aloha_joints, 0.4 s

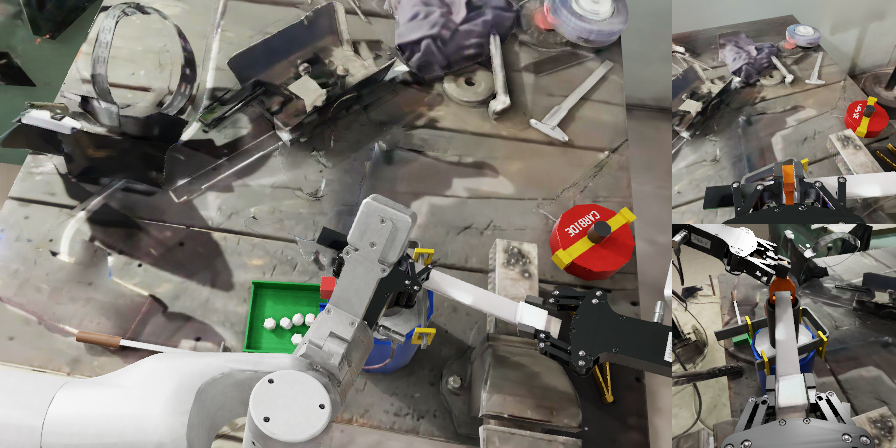R joints 85 76 -84 -110 77 16 43, 412 -91 258, 23 92 -33, 97 -24 0, 27. L joints -99 52 82 -134 -129 16 71, 450 70 296, 86 -26 -43, -28 -96 0, 10. Camera 169 87 879, 46 7 -89, 16 -99 0
[-1.730, 0.902, 1.428, -2.339, -2.249, 0.278, 1.235, 0.14, 1.489, 1.324, -1.459, -1.922, 1.350, 0.281, 0.754, 0.38]

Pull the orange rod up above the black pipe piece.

[-1.730, 0.902, 1.428, -2.339, -2.249, 0.278, 1.235, 0.00, 1.492, 1.301, -1.457, -1.921, 1.353, 0.289, 0.737, 0.00]
